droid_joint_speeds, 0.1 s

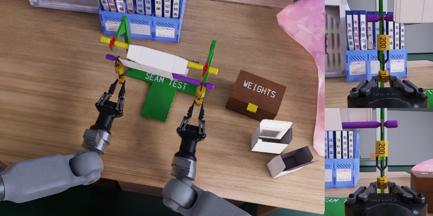R joints -38 70 -50 88 30 14 71, 569 -18 93, 100 -3 4, -3 -100 0, 23. L joints 34 -32 53 -97 -50 -34 -47, 592 244 92, 100 -9 1, -9 -100 -1, 23. Camera 92 -6 1163, 38 8 -92, 21 -98 0

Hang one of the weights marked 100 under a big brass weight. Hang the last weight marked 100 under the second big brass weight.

[-0.01, 0.01, 0.00, -0.05, -0.02, 0.05, -0.02, 0.88, 0.02, -0.04, 0.00, 0.08, 0.01, -0.04, 0.01, 0.88]
